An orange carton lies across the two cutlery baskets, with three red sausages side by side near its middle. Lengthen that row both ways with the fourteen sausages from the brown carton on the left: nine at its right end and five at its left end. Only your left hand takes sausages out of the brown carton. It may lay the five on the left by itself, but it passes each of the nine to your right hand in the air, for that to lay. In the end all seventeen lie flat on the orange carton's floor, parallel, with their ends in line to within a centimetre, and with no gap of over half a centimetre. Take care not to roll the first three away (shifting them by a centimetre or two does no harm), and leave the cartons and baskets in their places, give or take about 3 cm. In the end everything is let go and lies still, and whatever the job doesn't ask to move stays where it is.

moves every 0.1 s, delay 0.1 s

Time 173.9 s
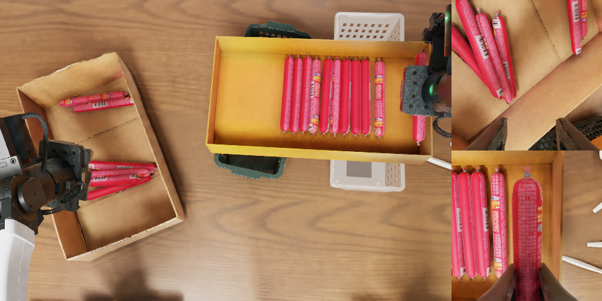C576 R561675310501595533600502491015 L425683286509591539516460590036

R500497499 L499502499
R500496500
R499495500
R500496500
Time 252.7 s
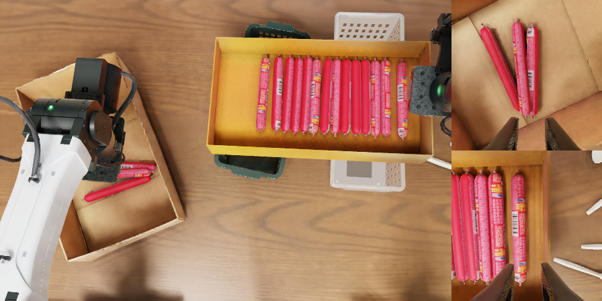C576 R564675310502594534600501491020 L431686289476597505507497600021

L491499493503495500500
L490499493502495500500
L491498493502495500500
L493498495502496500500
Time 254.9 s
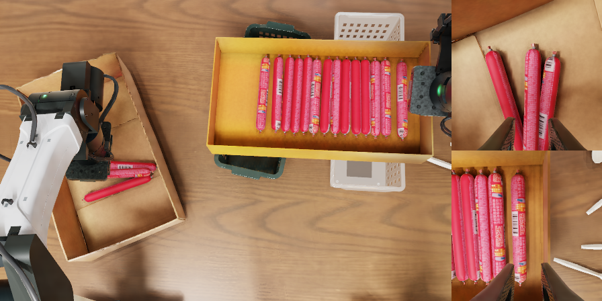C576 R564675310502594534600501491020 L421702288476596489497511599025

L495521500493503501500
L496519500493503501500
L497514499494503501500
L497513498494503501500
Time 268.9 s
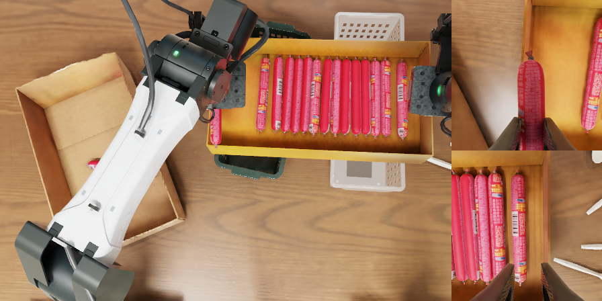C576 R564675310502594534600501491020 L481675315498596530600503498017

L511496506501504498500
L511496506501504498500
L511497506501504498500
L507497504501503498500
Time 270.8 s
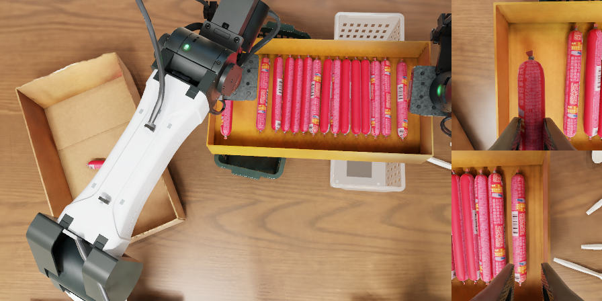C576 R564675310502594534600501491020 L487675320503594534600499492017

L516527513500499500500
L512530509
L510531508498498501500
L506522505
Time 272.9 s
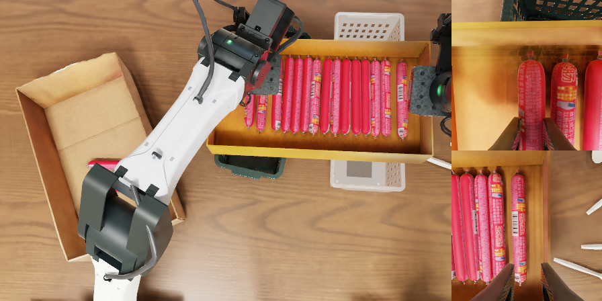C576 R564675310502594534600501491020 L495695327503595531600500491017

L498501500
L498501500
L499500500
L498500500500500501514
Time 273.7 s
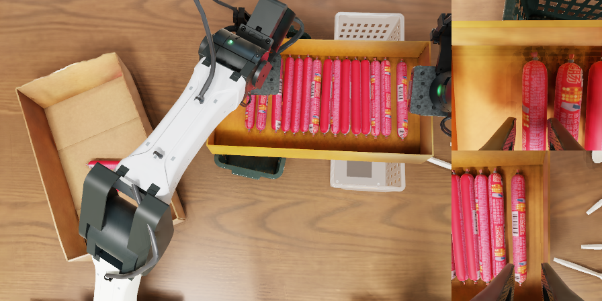C576 R564675310502594534600501491020 L495695327502595531600500492022

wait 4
L500503490497500502500
L499505481493500504500
L500505480493500504500
L502503487496500502500
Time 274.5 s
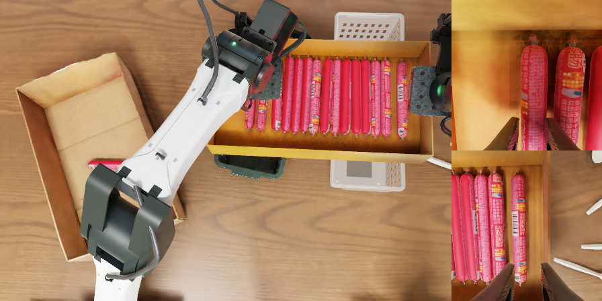C576 R564675310502594534600501491020 L495696324500596527600503492020

L503502494
L503501496500499501500
L504500496
L505499497500500500500
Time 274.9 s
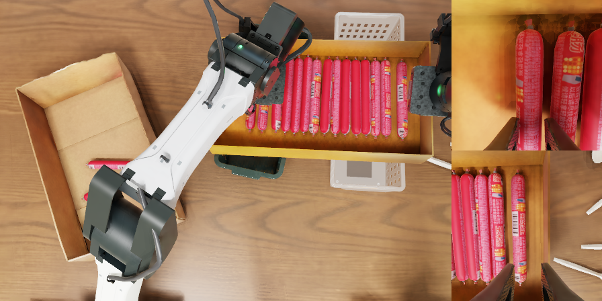C576 R564675310502594534600501491020 L496696322499596527600504492020

L503493498501500499500
L502486498502500498500
L502473498505500496500
L502459497507500495500
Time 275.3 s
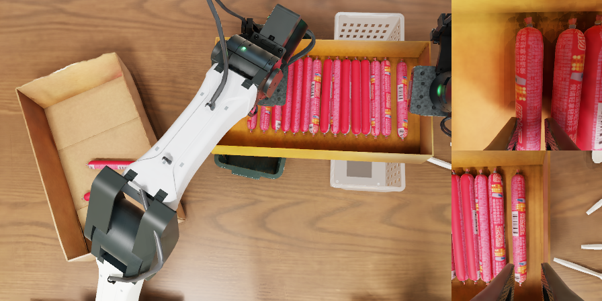C576 R564675310502594534600501491020 L497696322498596527600504492020

L497439494507505497500
L491424492507510499500
L480432496508515500500
L469446499510518500500
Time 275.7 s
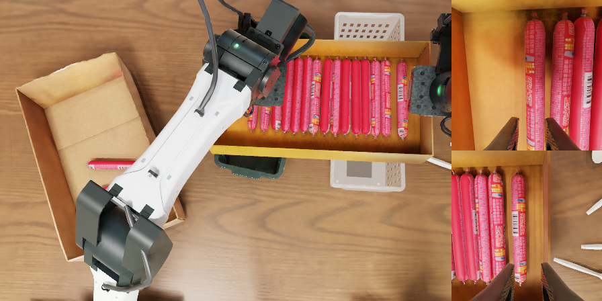C576 R564675310502594534600501491020 L495684319499596528599504488020

L457463497507519502500
L451480493504520504500
L453490491502521504500
L455493488502522504500
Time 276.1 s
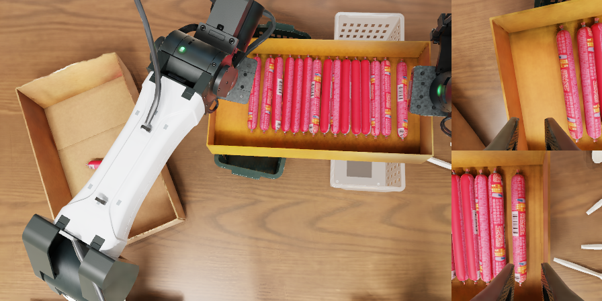C576 R564675310502594534600501491020 L482675320502594535596508473020

L470491491502518502500
L473491485503518502500
L472494480503519502500
L464497474503520503500
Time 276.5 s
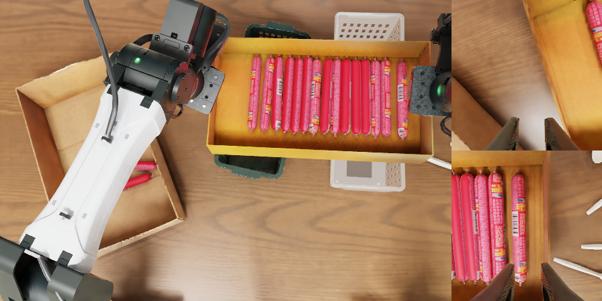C576 R564675310502594534600501491020 L471676317504594535590512459020

L473494482503516502500
L477496479503517502500
L478500475503518502500
L472504468503520503500
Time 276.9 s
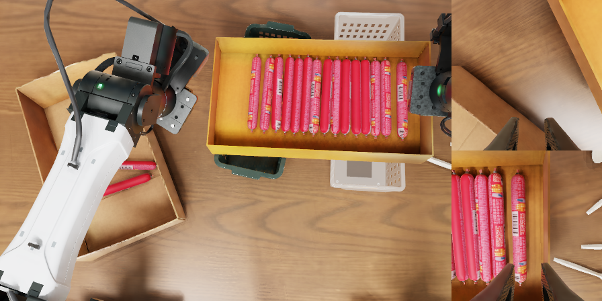C576 R564675310502594534600501491020 L461677311505593535583516447020

L480498477503516502500
L481499477503517502500
L479502474503518502500
L472506467503519502500
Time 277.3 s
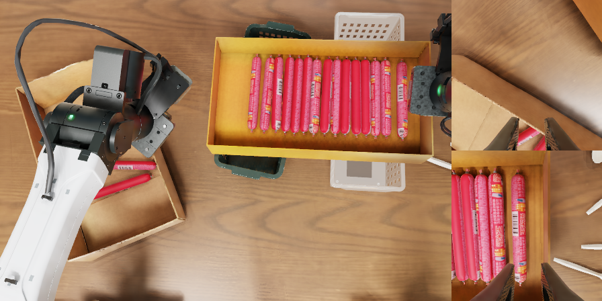C576 R564675310502594534600501491020 L453680303506593535575519436020

L482501477504516501500
L483501477504517501500
L481504475504519501500
L475507468503520502500
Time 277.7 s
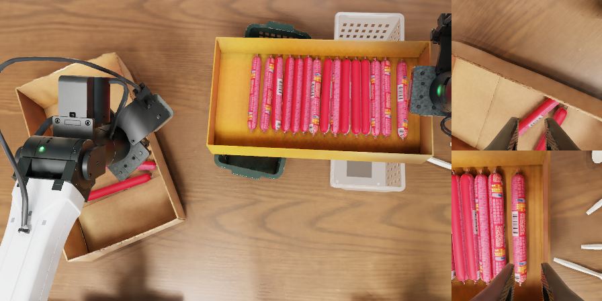C576 R564675310502594534600501491020 L444682296508593536565522428020

L485502478504518501500
L486502479504519502500
L483505475504520502500
L479507470504520502500
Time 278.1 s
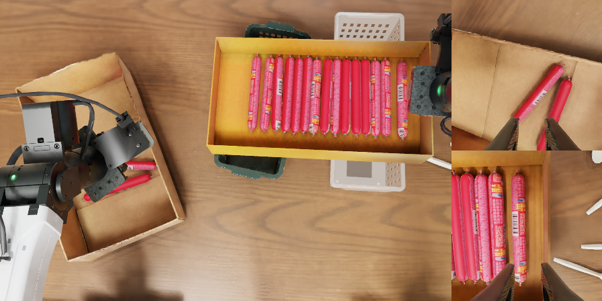C576 R564675310502594534600501491020 L436685288510593536554525420020

L487504476504518501500
L491504480503517500500
L493504482503515500500
L493504481503513500500
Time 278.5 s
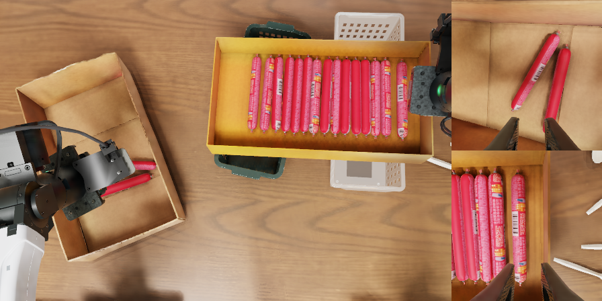C576 R564675310502594534600501491020 L428687282511593536543528414020

L496503483503512499500
L498502486503510499500
L499502489503509498500
L500501489502508498500
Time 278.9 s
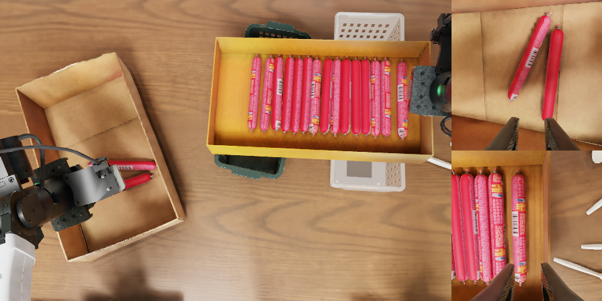C576 R564675310502594534600501491020 L424688278512593536536529411020

L501501490502507498500
L501501490502507498500
L501501490503506498500
L502500492503505498500
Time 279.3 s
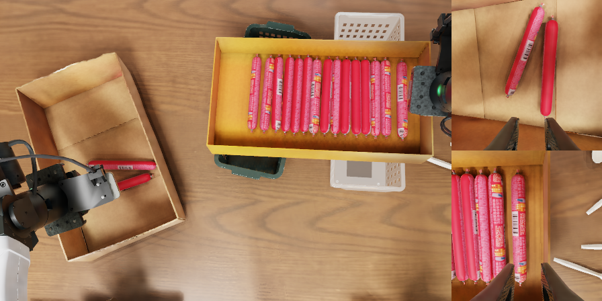C576 R564675310502594534600501491020 L422689276513593535532530410020

L505499494502504497500
L506499495502504497500
L506499496502503497500
L505499496502502497500
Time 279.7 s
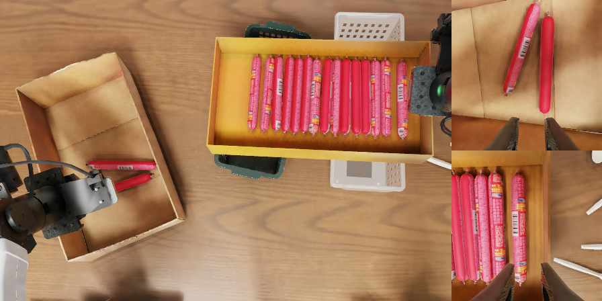C576 R564675310502594534600501491020 L421689275514593535529530409020

L505499496502502497500
L505499497502501497500
L504499499
L502499499
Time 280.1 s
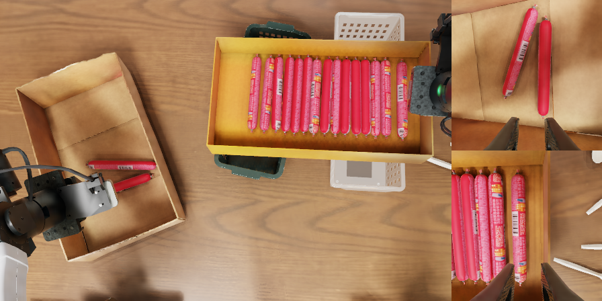C576 R564675310502594534600501491020 L422689274516592536529531409020

L501500499
hold
hold
hold
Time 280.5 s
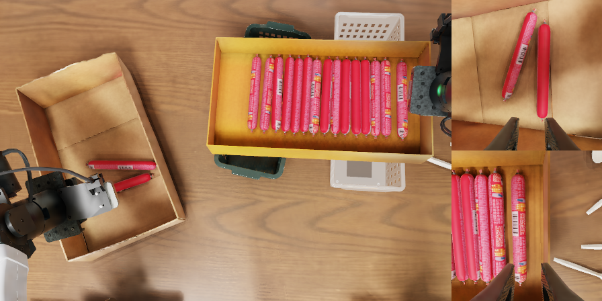C576 R564675310502594534600501491020 L423689274517591537529531409020

hold
L503514505495500497514
L507528510490501495514
L508531511489501494507
L510534511488500493500
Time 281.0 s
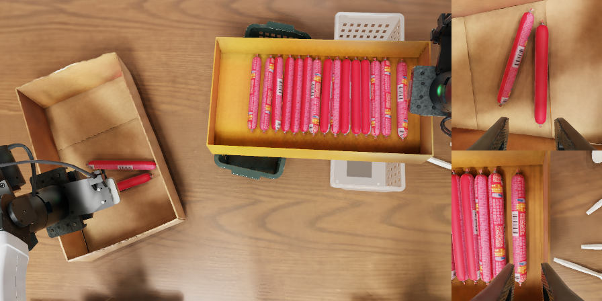C576 R564675310502594534600501491020 L424693275520593532529525408034

L510535513490500494500
L511535513490500494500
L511533511491500494500
L509529509493499495500
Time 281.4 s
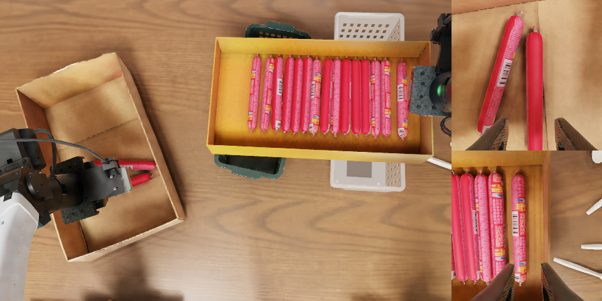C576 R564675310502594534600501491020 L426704279526594521528513405034

L508526508494499496500
L507517505496499497500
L506516502495499497500
L504515502496499497500
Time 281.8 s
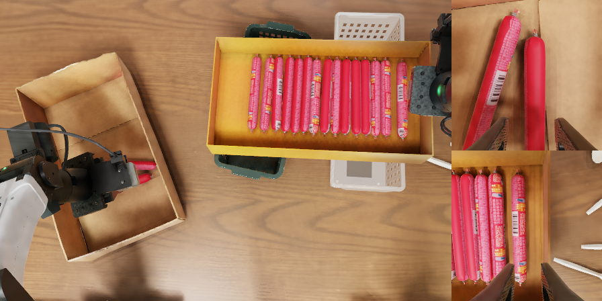C576 R564675310502594534600501491020 L427711280529594516529507405034

L504516502496500498500
L504512502497500498500
L504511502497500499500
L504511502497500499500
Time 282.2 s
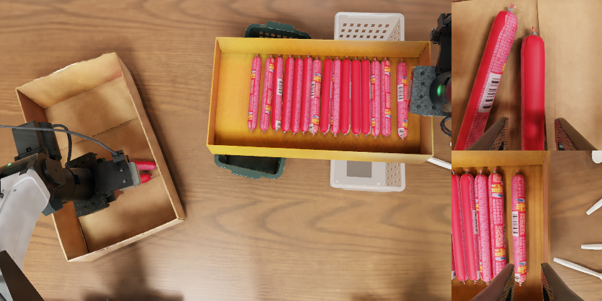C576 R564675310502594534600501491020 L428714280530594513529504404034

L503513502497500499500
L503513502497500498500
L503512501497500499500
L503509502
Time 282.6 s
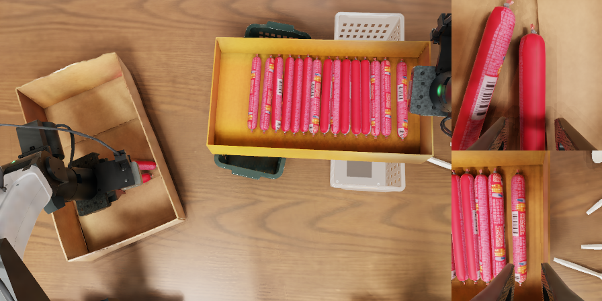C576 R564675310502594534600501491020 L428717280531594511529501404034

L503506502
L503506501
L503505501
L503505501
L503505501
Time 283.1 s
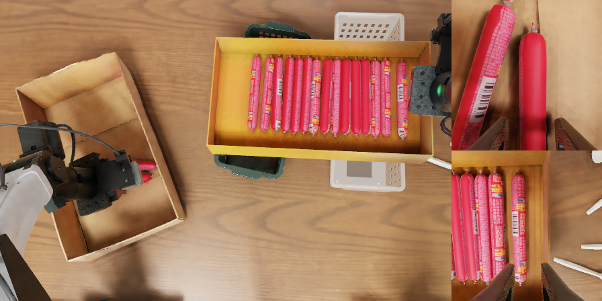C576 R564675310502594534600501491020 L428718281531594511529501404034

L502504501
L501503501
hold
hold
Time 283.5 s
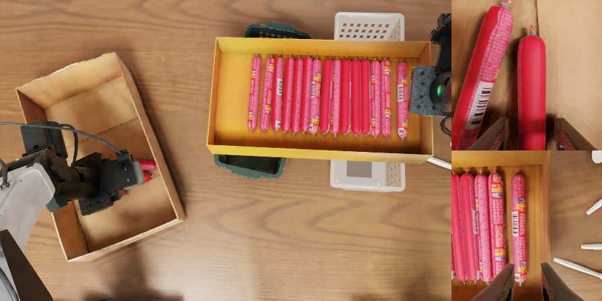C576 R564675310502594534600501491020 L429718281532594510529500404034

hold
L500501501499500500476
L500501501500500500476
L499501501500500500489
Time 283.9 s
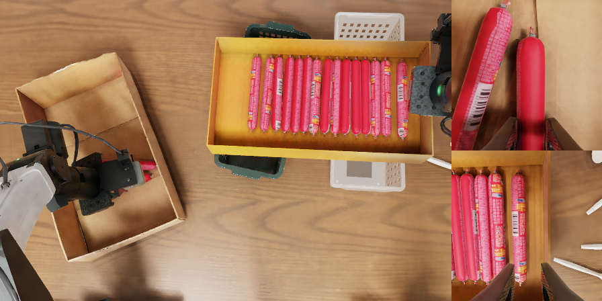C576 R564675310502594534600501491020 L429718280532594509530499404019

L499501501500500500495
L499501501500500500495
L499501501500500500495
L499501501500500500505
L499501501
L498484503505500502500
L498468503509500504500
L497445505510500504500
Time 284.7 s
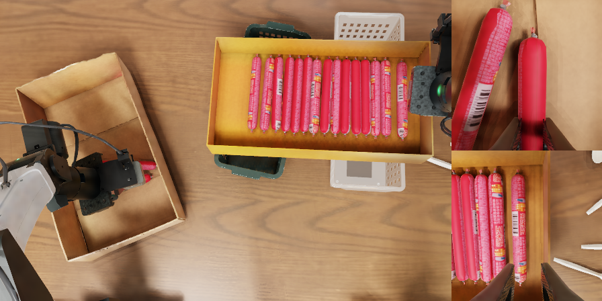C576 R564675310502594534600501491020 L429717281532594511530501404016

L497429505509500504500
L499428514508495503500
L501430522508489502500
L511440523506481500500
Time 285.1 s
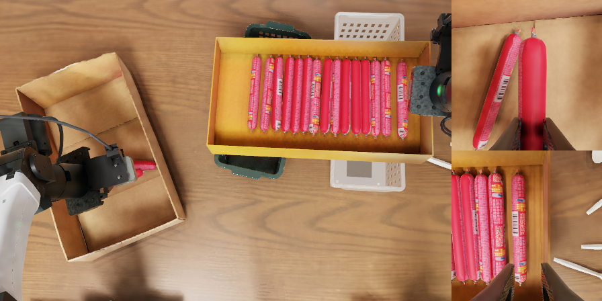C576 R564675310502594534600501491020 L430700281531594515531505405016

L518448523504476499500
L525456523503472498500
L526461524502470498500
L518469517502475499500
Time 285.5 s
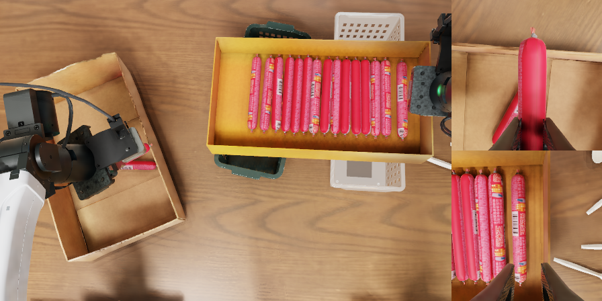C576 R564675310502594534600501491020 L438688288529594521547505412016

L516469519503474499500
L518468522503473499500
L515468521505477499500
L516470522504475499500
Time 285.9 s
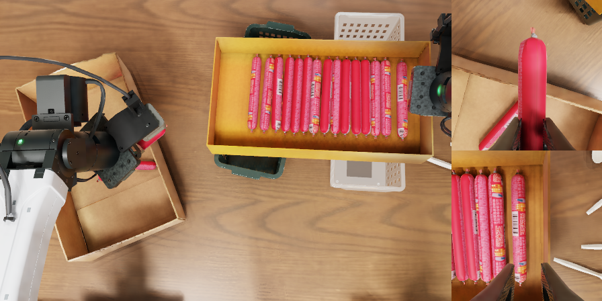C576 R564675310502594534600501491020 L447682292525594525565503424016

L519472523503474499500
L516475521503478500500
L517478522502476499500
L519480525502473500500
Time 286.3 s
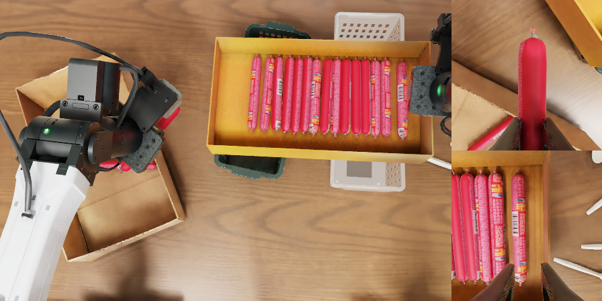C576 R564675310502594534600501491020 L456678298521593529578502437016

L516482521503477500500
L517484522503476500500
L519485525503474500500
L516486523504478500500
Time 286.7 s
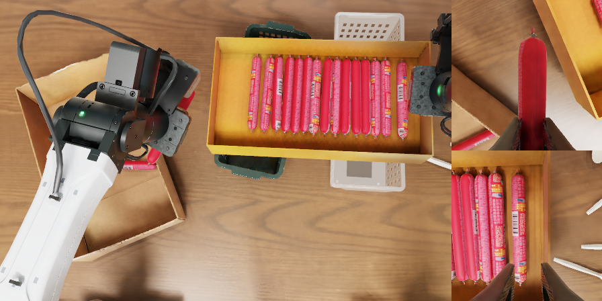C576 R564675310502594534600501491020 L465676303516594531588501453016

L516488522503476500500
L515488523504476500500
L516487523504477500500
L512489518503481500500
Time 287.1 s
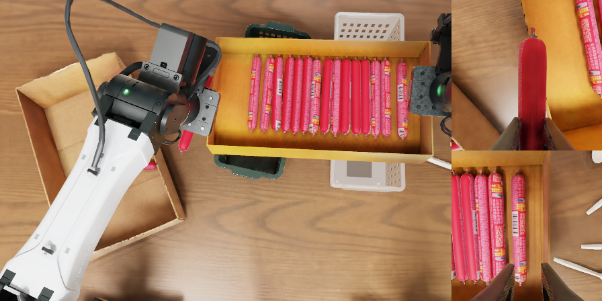C576 R564675310502594534600501491020 L474677309511594533596500470016

L507488517504484501500
L505486516504487501500
L504487513504490501500
L503487512504492501500
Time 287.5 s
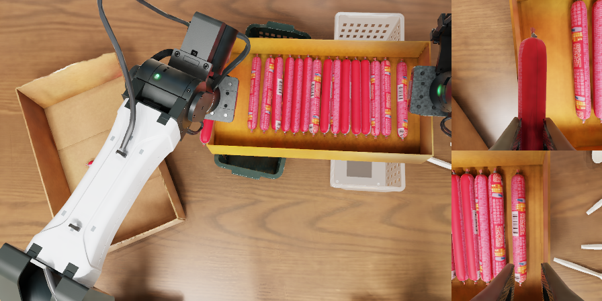C576 R564675310502594534600501491020 L480678313507594533599499483016

L501487510504493501500
L501487510504494501500
L501487510504494502500
L502487510504494502500
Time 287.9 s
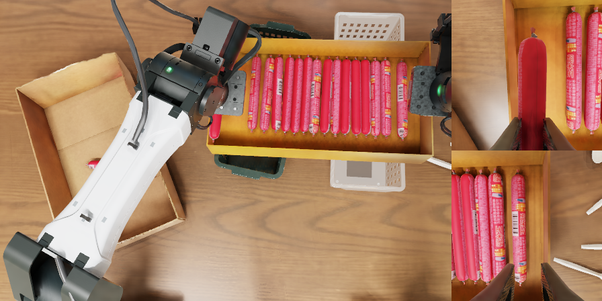C576 R564675310502594534600501491020 L482678315506594534599498488016

L499487508504495502500
L496487506504496502500
L494486506504497502500
L494486506504498502500
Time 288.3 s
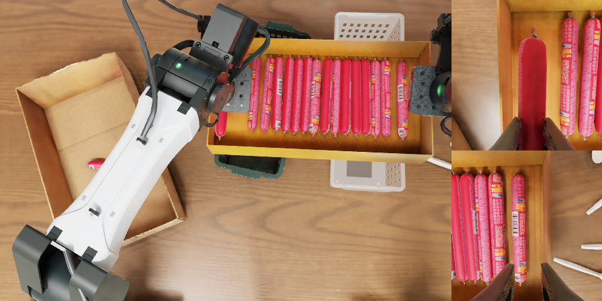C576 R564675310502594534600501491020 L484678316504594534600499491016

L494486505504498502500
L494487505503498502500
L495489504503498502500
L496492504
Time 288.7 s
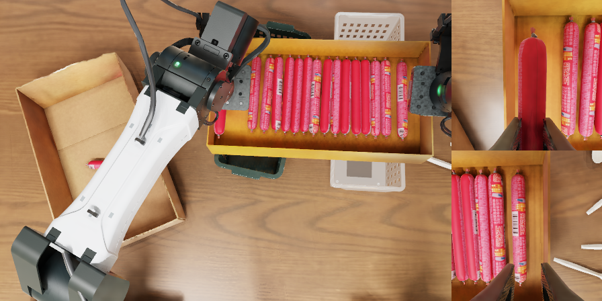C576 R564675310502594534600501491020 L483676316503594535600500492016

L497496502
L498498501
L500499500
hold
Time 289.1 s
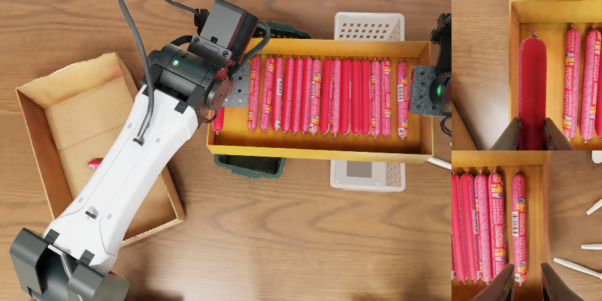C576 R564675310502594534600501491020 L483675317502593537600501492016

hold
L510509506502500500500
L520517513503500500500
L522522514503500501500
L518531510499500503500
